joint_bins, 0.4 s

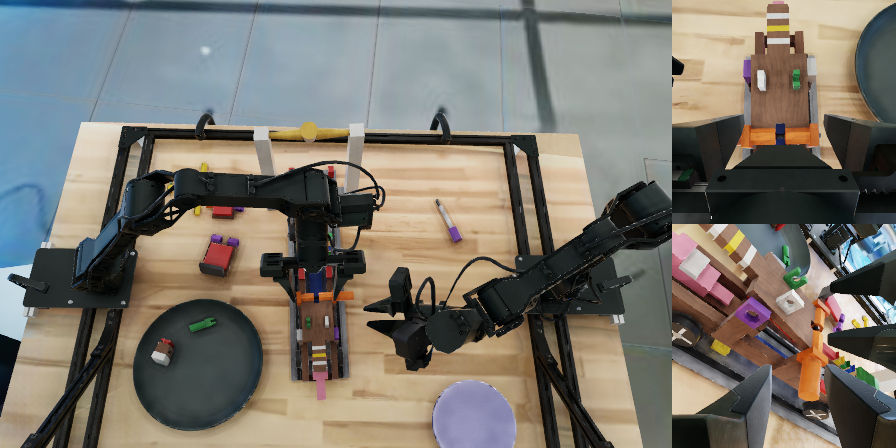R joints 28 84 36 14 34 -31, -92 -83 136, 17 87 -47, 71 23 67, 28. L joints 13 128 112 -76 36 -85, -55 24 131, -60 -4 -80, -5 100 0, 71. Camera -307 -1 1037, 40 -1 -92, 1 -100 2

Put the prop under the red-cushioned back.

128 128 128 128 128 128 92 129 112 111 129 117 146 226
